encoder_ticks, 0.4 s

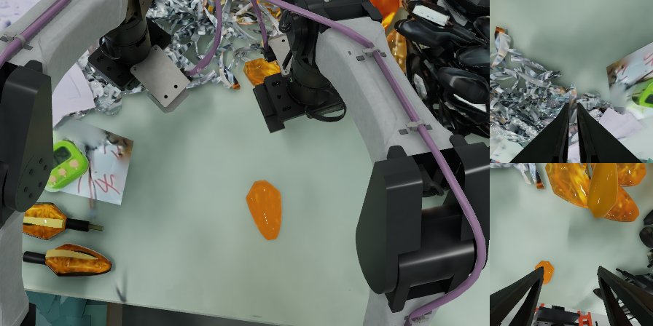R joints 20 117 97 -68 3 -8, 377 -101 101, 4 -4 -100, 47 -88 6, 73. L joints -12 121 97 -63 0 110, 409 142 76, 5 -2 -100, -85 53 -5, 10. Camera 4 -3 839, 36 -4 -93, 13 -99 9
2273,3382,3150,1274,2079,1957,73,1912,3427,3152,1334,2054,3302,10

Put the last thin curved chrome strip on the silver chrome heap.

2328,3256,2971,1335,2072,2056,73,1963,3539,3341,1278,2051,3280,0
